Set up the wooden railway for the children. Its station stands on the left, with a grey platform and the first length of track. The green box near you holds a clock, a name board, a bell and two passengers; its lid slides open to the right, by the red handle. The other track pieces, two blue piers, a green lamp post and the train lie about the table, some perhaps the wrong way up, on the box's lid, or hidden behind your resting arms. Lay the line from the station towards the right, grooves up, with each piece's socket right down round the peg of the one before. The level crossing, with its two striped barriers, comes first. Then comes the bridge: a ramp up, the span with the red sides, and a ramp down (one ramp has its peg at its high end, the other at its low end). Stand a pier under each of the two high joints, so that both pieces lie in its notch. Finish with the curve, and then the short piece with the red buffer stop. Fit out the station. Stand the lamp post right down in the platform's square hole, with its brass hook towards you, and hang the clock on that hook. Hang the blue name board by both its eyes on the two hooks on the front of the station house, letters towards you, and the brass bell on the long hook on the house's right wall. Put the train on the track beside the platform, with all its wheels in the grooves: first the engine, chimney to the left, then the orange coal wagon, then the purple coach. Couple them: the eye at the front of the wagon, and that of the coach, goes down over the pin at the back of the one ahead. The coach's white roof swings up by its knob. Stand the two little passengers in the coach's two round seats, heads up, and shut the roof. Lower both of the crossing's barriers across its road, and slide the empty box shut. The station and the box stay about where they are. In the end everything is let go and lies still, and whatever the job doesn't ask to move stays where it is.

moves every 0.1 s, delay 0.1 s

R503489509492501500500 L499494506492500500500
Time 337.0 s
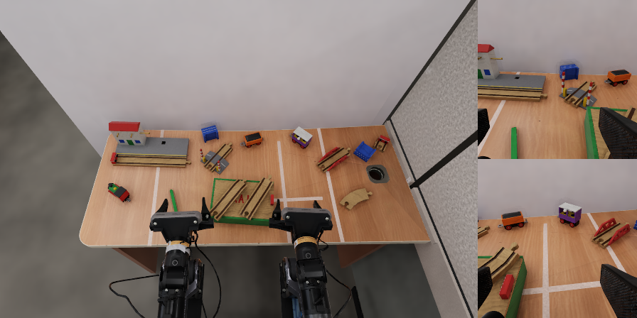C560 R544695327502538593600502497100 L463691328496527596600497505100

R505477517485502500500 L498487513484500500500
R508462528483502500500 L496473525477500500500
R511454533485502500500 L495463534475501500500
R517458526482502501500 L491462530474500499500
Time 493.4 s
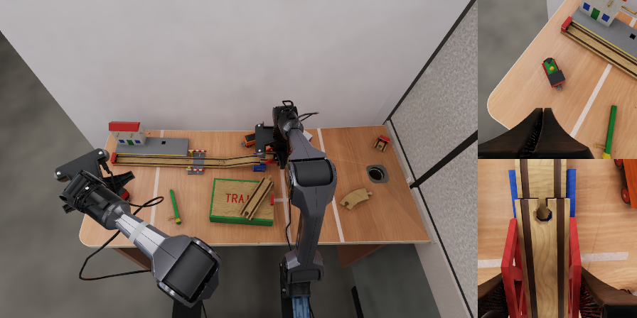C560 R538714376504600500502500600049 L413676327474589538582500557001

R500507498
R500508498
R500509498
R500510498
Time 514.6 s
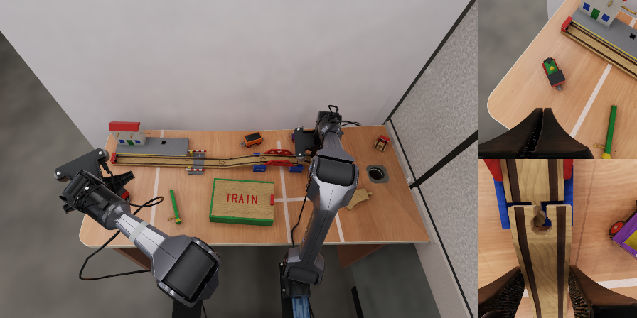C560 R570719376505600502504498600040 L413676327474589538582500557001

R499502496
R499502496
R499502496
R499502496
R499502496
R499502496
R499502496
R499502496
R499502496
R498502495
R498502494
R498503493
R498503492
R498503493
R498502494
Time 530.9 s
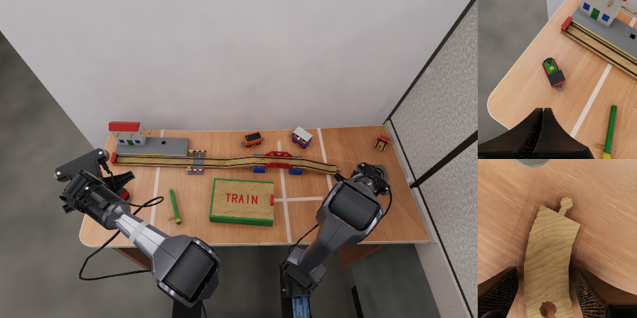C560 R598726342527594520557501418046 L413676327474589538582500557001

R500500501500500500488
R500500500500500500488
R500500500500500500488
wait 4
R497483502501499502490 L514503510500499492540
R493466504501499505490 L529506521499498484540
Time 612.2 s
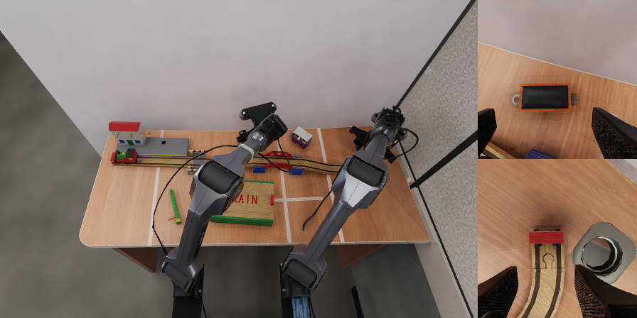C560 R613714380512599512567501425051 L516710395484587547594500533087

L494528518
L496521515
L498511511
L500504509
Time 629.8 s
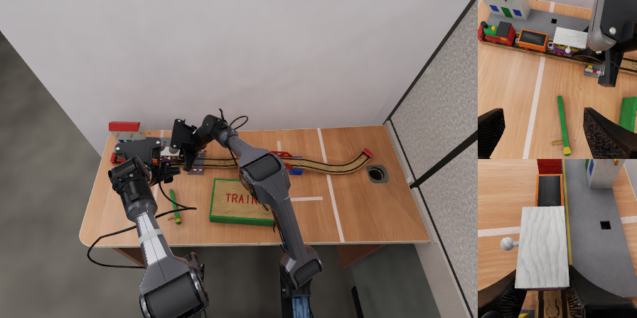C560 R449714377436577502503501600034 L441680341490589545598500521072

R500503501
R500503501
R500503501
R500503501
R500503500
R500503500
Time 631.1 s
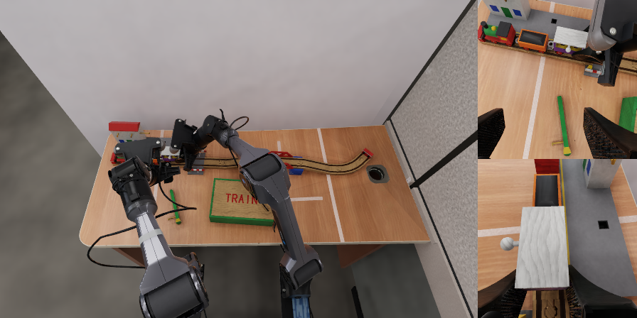C560 R449714377435576503504500600034 L441680341490589545598500521072

R500502501
R500503501
hold
hold
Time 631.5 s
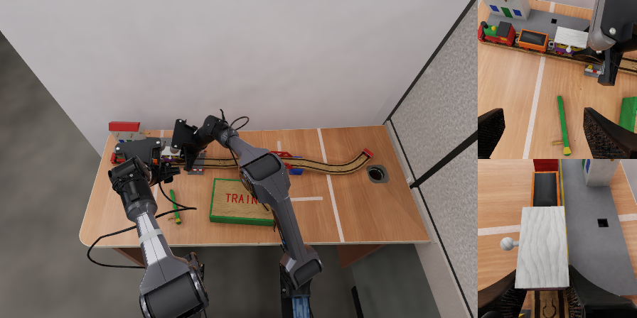C560 R449715377435576502504500600034 L441680341490589545598500521072

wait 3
R498495499
R497491498
R497493498
R497496498
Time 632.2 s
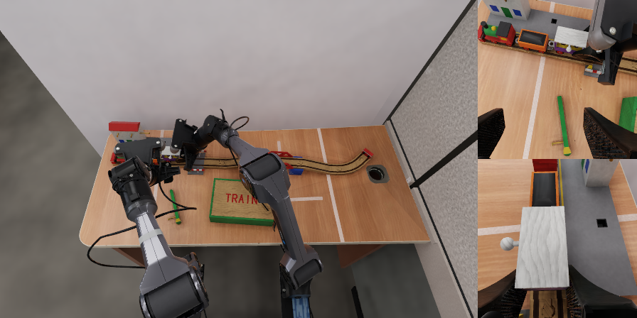C560 R449715378435576503504500600034 L441680341490589545598500521072

R498499498
R498501499
R499501498
R499500497
R499501497
R499501497
R499500497
R499501497
R499500498
hold
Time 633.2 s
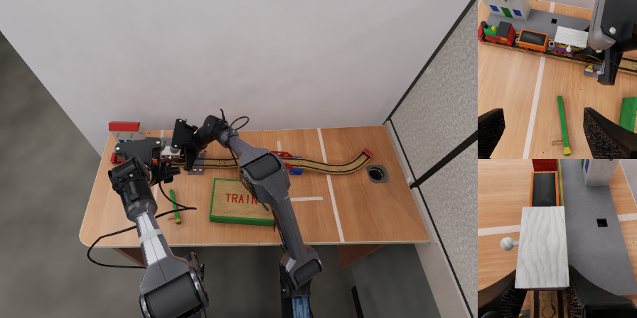C560 R449715378435576502505501600034 L441680341490589545598500521072

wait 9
R500501500
R500503500
R500505500
R499507500
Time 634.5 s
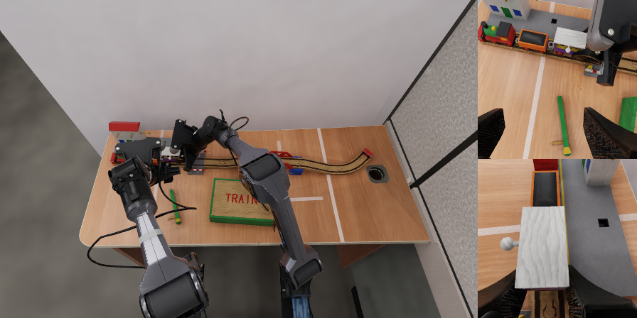C560 R449716377435576503505500600034 L441680341490589545598500521072

R499509500
R499511500
R500511499
R500510499
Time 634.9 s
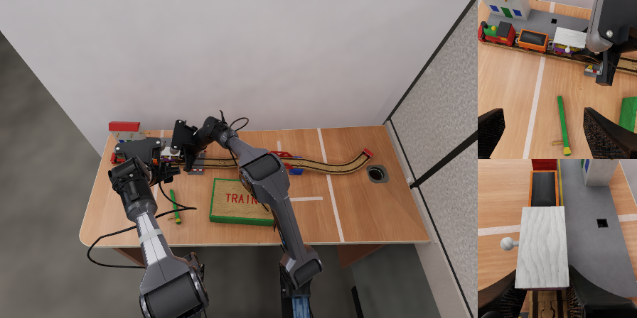C560 R449716378435576504505499600034 L441680341490589545598500521072

R500508498
R500507499
R500506499
R500506499
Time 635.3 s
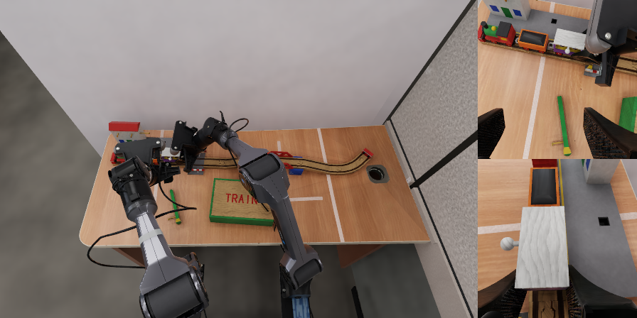C560 R449717378435576503505500600034 L441680341490589545598500521072

R500505499
R500503499
hold
hold
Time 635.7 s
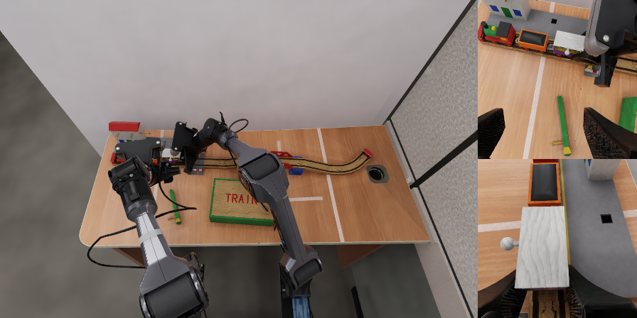C560 R449719377435576503504500600034 L441680341490589545598500521072

hold
R500500500500500500514
R500500500500500500511
R500500500500500500507
hold
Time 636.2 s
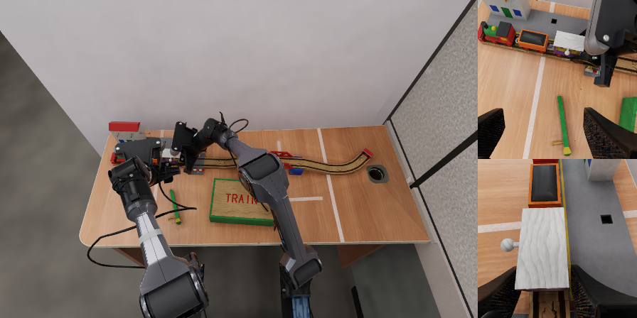C560 R449718377435576503505500600044 L441680341490589545598500521072

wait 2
R510490499
R520479499
R528468498
R533462500
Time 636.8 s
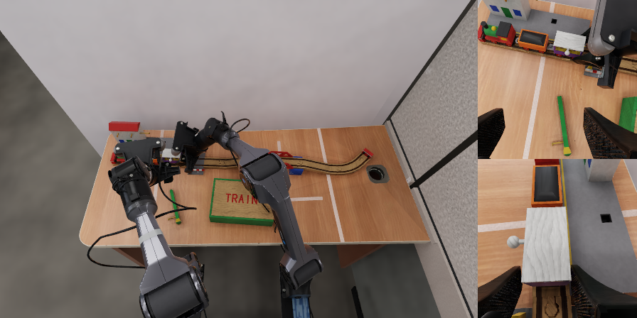C560 R451716377435576503505500600044 L441680341490589545598500521072

R542469494499506499500 L500506508501491493460
R548479487498513498500 L501513516502482487460
R557485482496521497500 L502520525503472481472
R562485483497527497500 L504524530505467477491
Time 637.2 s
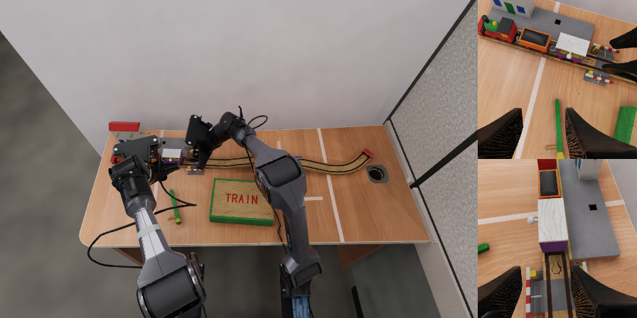C560 R464706374436576507512502599044 L440683344491589545594493532035

R566483485497530498500 L504528530505465475500
R567482485498530498500 L505529530505464474500
R567483484498530497500 L505528530504464474500
R567484483497530497500 L505527530504464474500
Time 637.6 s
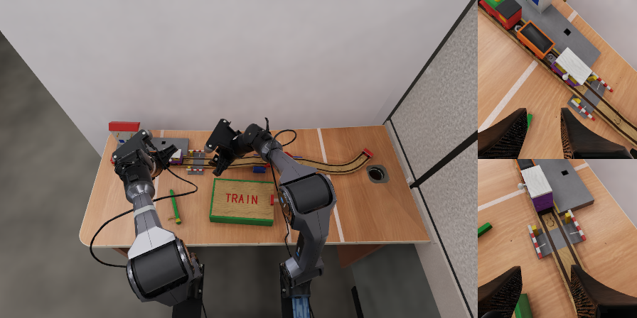C560 R485700367443579523543505590044 L441691355496588547570469564030

R568485483497530497500 L504527530504464475500
R568485482497530497500 L504527530504463475500
R569485481497529497500 L504526528504466476500
R569486481497529497500 L504524525504469478500
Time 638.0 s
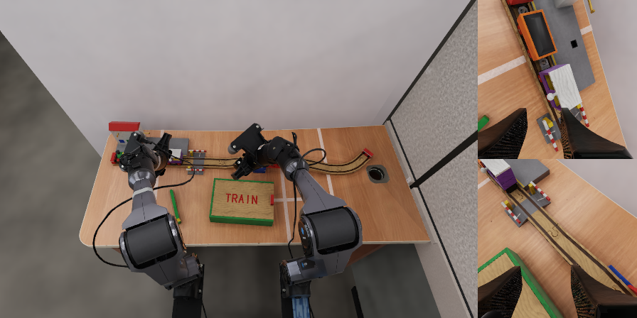C560 R506695361455581538570505571044 L442700365500587550529452583030

R568487479496529497500 L503516515503480486500
R567487477495529498500 L502508506501489492500
R567487476495529498500 L502503500500496497500
R567488475494529498500 L502502498
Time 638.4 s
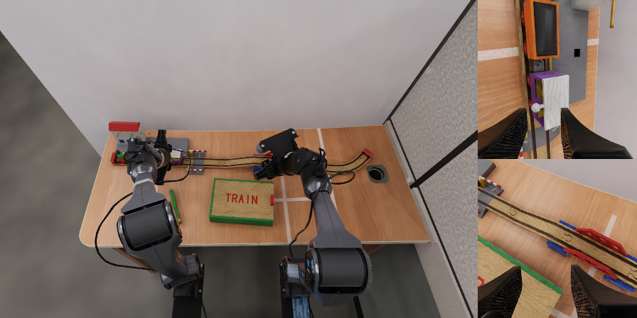C560 R528689355472583548589505544044 L443704371501585553502447585030

R566488475494529497500 L502502499
R566488474494529497500 L502502498
R567486475495529497500 L502502498
R567484476496529497500 L501502498
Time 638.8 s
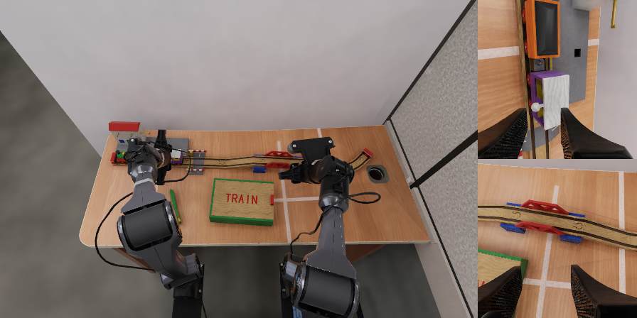C560 R550686347490586549599505513044 L443705370501585552502448585030

R562484478497527497500
R557485479497524497500
R537489486498515498500
R519494492498508499500
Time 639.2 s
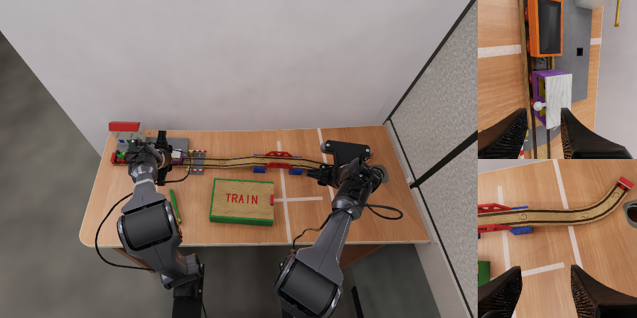C560 R569681341506588548599502484044 L443705370501585552501448585030

R507499496498503500500
R504500497
R504500497
R504500498
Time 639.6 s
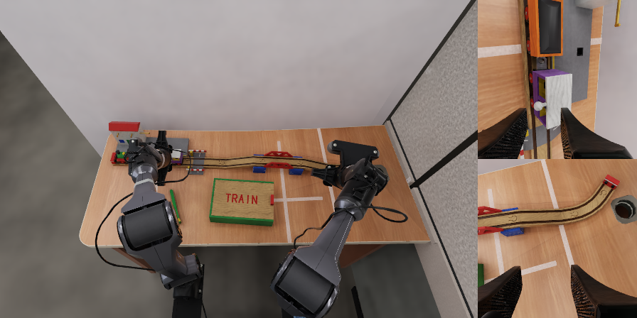C560 R571680340508588547598502480044 L443705370502585552501448585030

R503500499
R502501499
hold
hold
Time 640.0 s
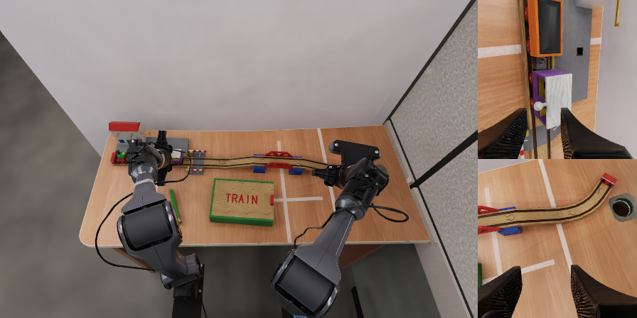C560 R572680340509588546598501479044 L443705370502585552501448585030

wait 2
L500506505
L500513510500501500500
L500517512
L502517512
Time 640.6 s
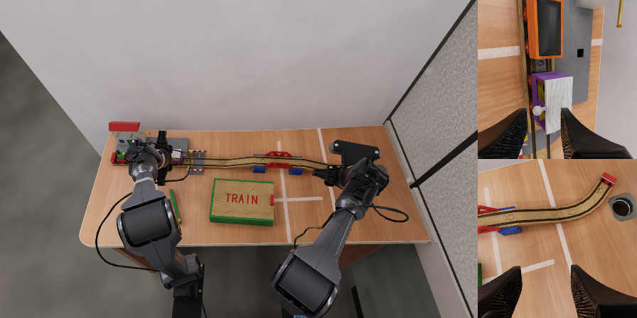C560 R572680340509588546598501479044 L443707371501585552501448585030

L502510509
L502504506
L501501504
L501500503
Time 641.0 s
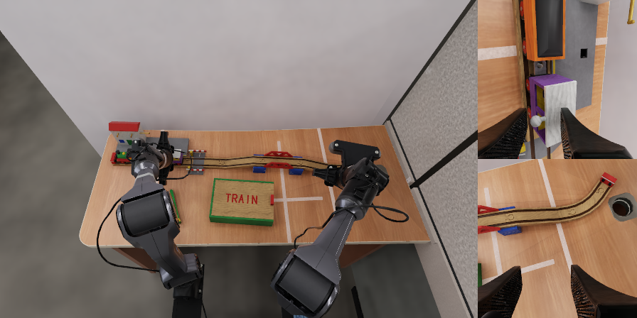C560 R572680340509588546598501479044 L443711373502585552501448585030

L502494507497501500500
L502488511493501500500
L502485513489501500500
L502487512486500500500
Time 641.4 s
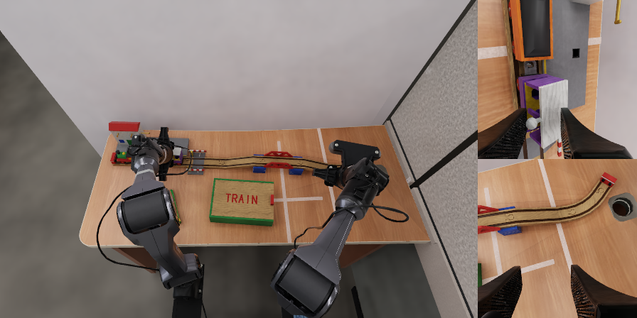C560 R572680340509588546598501479044 L443708377502587550502450587030

L503491513484500500500
L502494513484500500500
L502498514484500500500
L502500514484499500500
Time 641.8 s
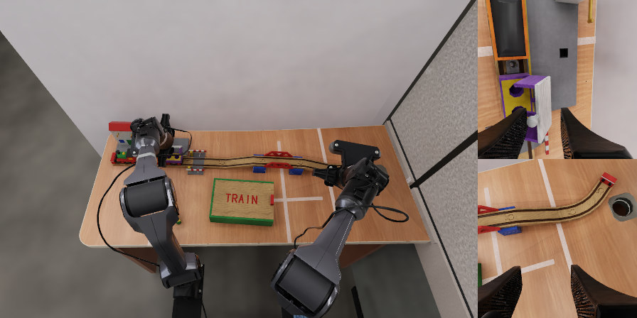C560 R572680340509588546598501479044 L443704383502593537503463593030

L502503514484499500500
L501504513485499501500
L501506511488499501500
L500506509490499501500
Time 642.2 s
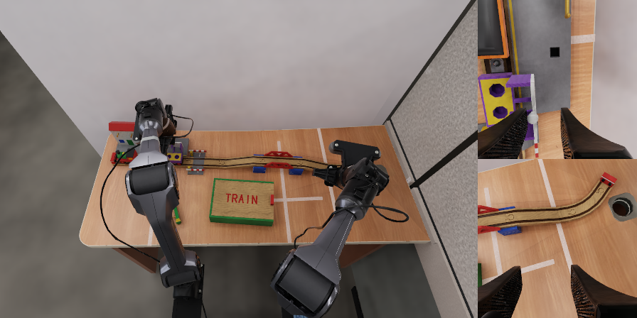C560 R572680340509588546598501479044 L444705390502597524503476597030

L500504504493499500500
L500502499496499500500
L500500497
L500500497
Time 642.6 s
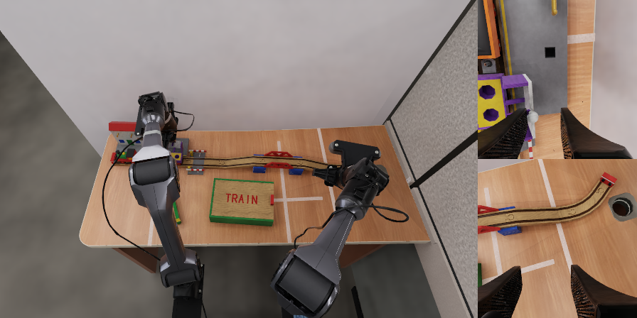C560 R572680340509588546598501479044 L444706392502598519503481598030

L500500497
L500500497
L500500497
L499499498
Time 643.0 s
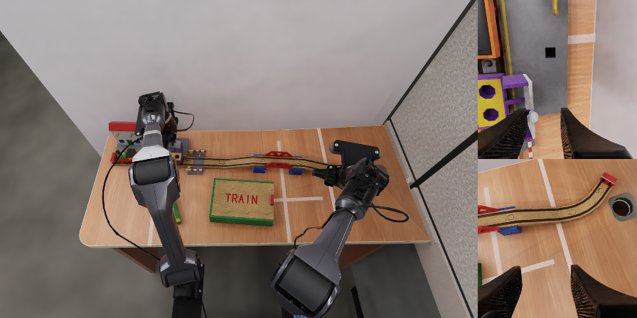C560 R572680340509588546598501479044 L444706392502598519502481598030

hold
hold
hold
hold
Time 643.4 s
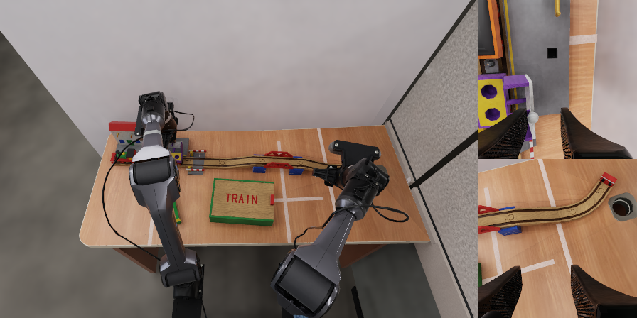C560 R572680340509588546598501479044 L444706392501598518502482598030

R484507498497499500482 L500488497
R468514496494497501482 L500476495
R452521493490495501491 L500478496
R445523491490495501500 L500484498
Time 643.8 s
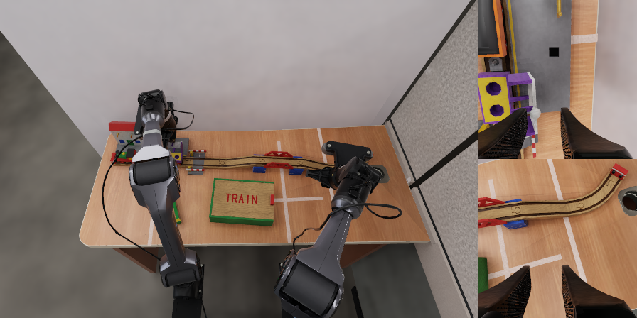C560 R566683339506591541598502481027 L444704391502599517502483599030

R441524489489495501500 L499491499
R440525488489496501500 L499495499
R441525488489496501500 L499495499
R442526489488496501500 L499495500
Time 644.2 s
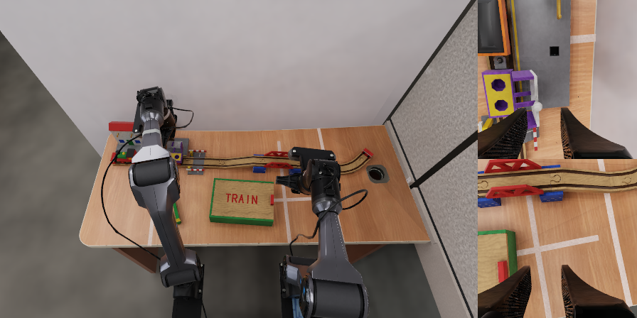C560 R546691337502595530599501489027 L444702390502599517502483599030

R451530491489496501500 L499495500
R459532493491497500500 L499497500
R477522496495499500500
R489511500
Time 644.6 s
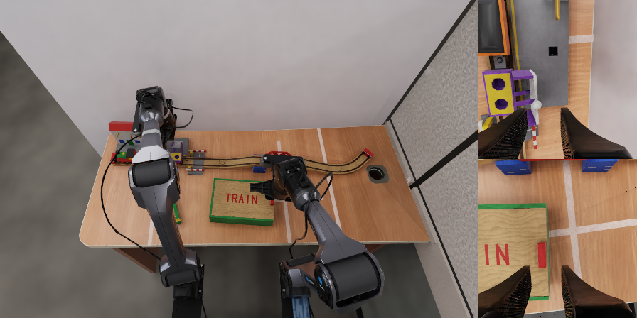C560 R530700334500598518600501493027 L444701391502598517502482598030

R497503501
R499502501
hold
hold
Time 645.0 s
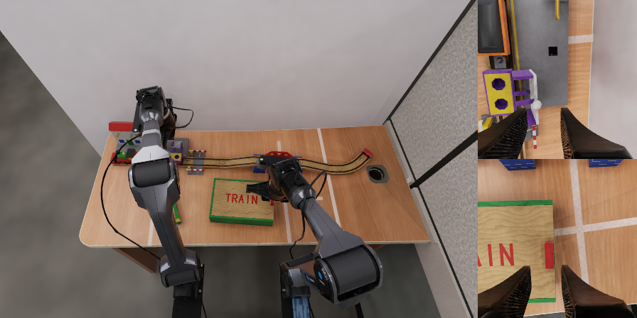C560 R528702334500599517600501492027 L444701391501598518502482598030

hold
hold
hold
hold
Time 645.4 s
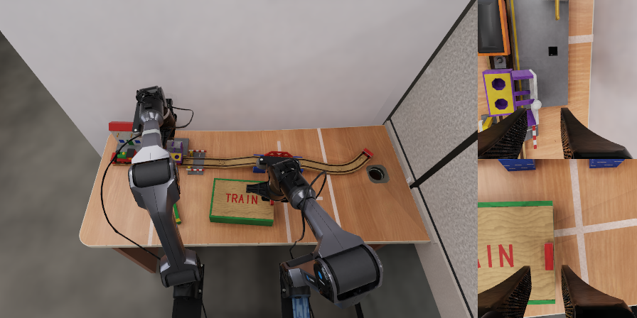C560 R528702334500598517600501493027 L444701391501598518502482598030

hold
R500513503
R499527507
R500532508
R500529508
R500516506
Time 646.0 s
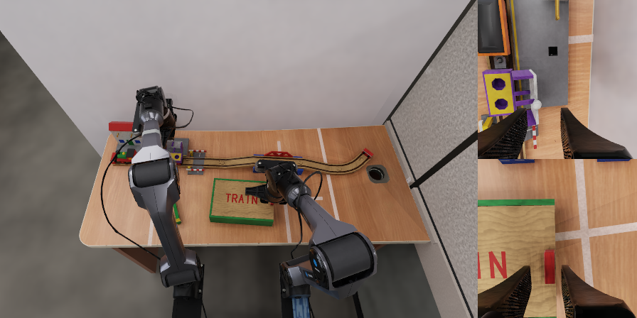C560 R528710335501599516600501494027 L444701391501598518502482598030

R501507504
R501501502
hold
R509500500500500500491
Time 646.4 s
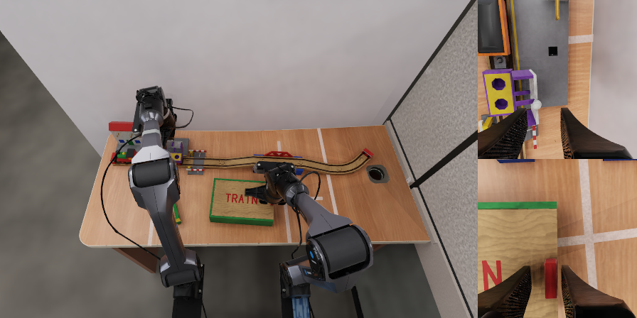C560 R528713336500598517600501494027 L444701391501598518502482598030

R517500500500500500491
R531500498500499500495
R541499497
R549499496
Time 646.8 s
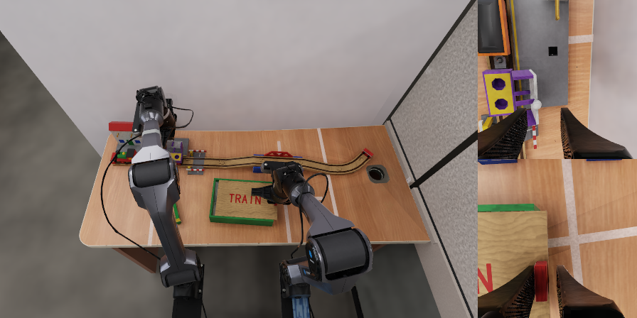C560 R535714336501599517600500493018 L444701391501598518502482598030

R551499496
R551499496
R551499496
R550499497
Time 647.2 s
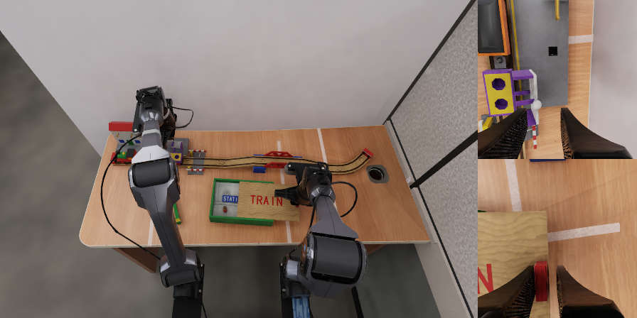C560 R552714335500599517600501492018 L444701391501598518502482598030

R551499497
R542499498
R534499499
R524499499
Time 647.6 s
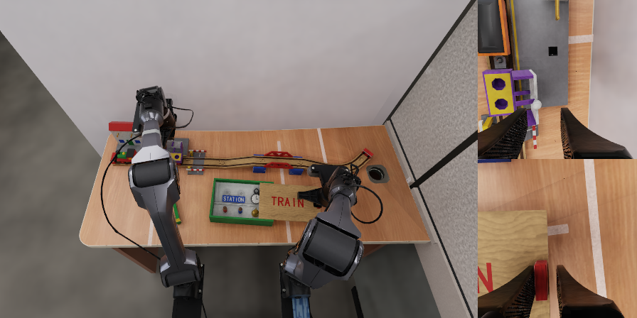C560 R568714334501598517600501493018 L444701391501598518502482598030

R520499500
R511499500
R505499500
hold
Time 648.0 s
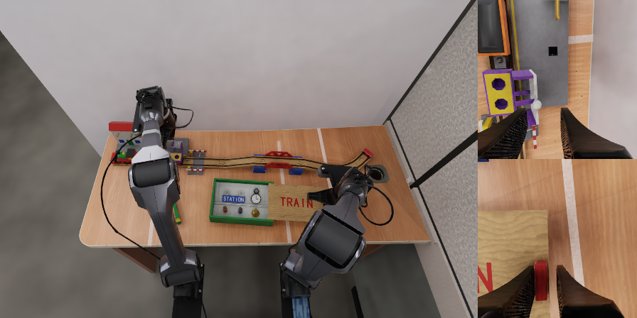C560 R574714333500598517600501494018 L444701391501598518502482598030

hold
hold
R497487499500500500504 L511501486503511504509
R494475497 L522502473505521506510
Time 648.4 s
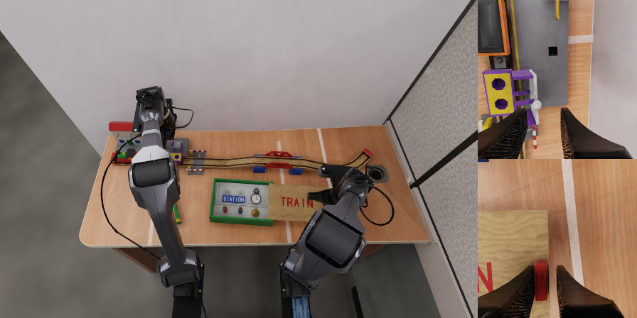C560 R574714334500598517600501494019 L444701390501598517503483598032

R495476498 L533503461507532510506
R496483498 L539504458509538511500
R498491499 L541504456510541512500
R500494501 L541504455510542512500
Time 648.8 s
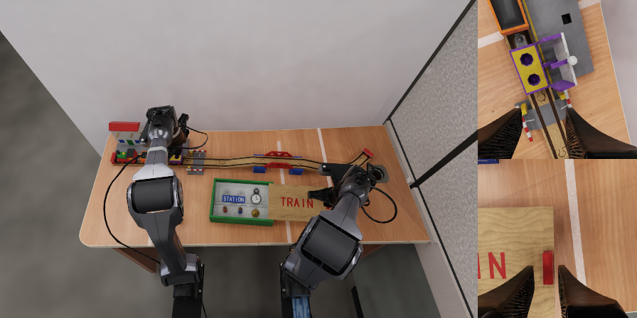C560 R573709332499599516600502494021 L455701375500597523536479591039

R500494501 L542503455510542512500
R500494502 L542504455510542512500
R500495501 L542504454510542512500
R500497501 L542504454510542512500
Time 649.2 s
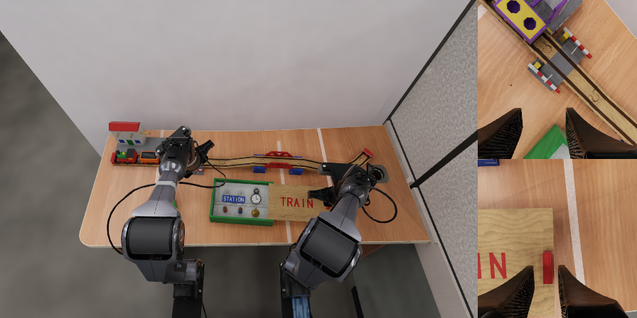C560 R573708333500598517600501494021 L468701358501595532575478562039

L541504454510542512500
L541504454510542512500
L542504453509542512500
L542504453509541512500
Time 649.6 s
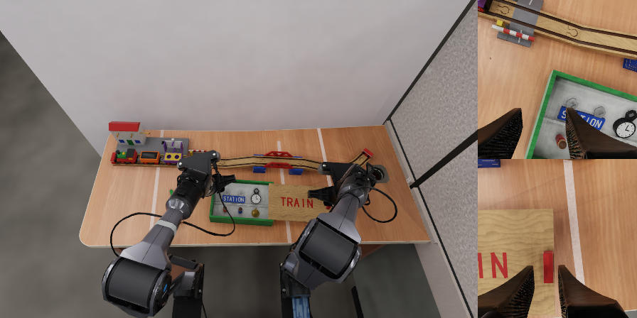C560 R573708333500598517600501494021 L482702341506592539597486518039

L539504456509538510500
L534505458507533509500
L520505473504520506500
L508504487502509504500
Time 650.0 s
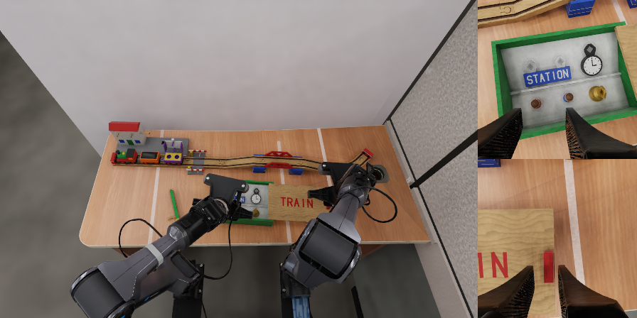C560 R573708332500598517600501494021 L495703327515589544596497474039

L501503496
L500503498
L499503498
L499503498
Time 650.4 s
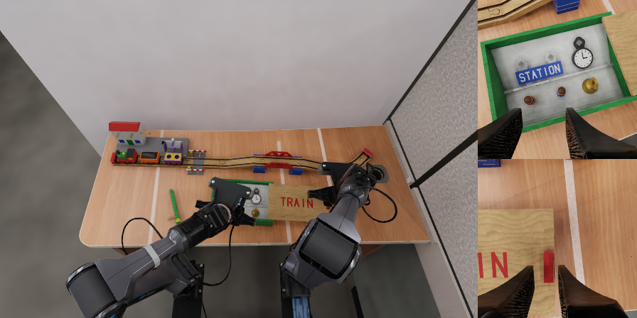C560 R573708332500598517600501494021 L496703325515588545595499469039

L499503498
L500502499
hold
hold
